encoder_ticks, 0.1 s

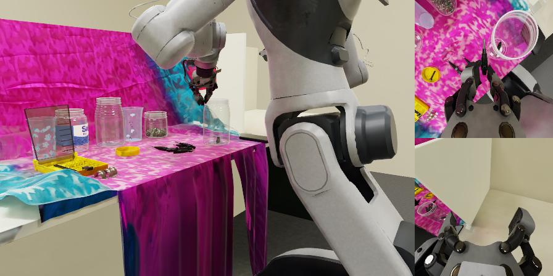R joints -96 -69 149 -117 -13 -47 73, 351 -452 340, 89 37 -28, 37 -93 -3, 121. L joints 48 -51 -23 -127 48 30 -65, 320 19 171, 39 -40 -83, -69 -72 2, 11. Camera -429 1017 274, 58 -79 -19, -81 -59 0
954,1259,3745,714,1904,1512,2879,121,2597,1464,1783,607,2594,2384,1304,11

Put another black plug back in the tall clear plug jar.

954,1259,3745,714,1904,1512,2879,121,2566,1439,1790,608,2583,2317,1338,0
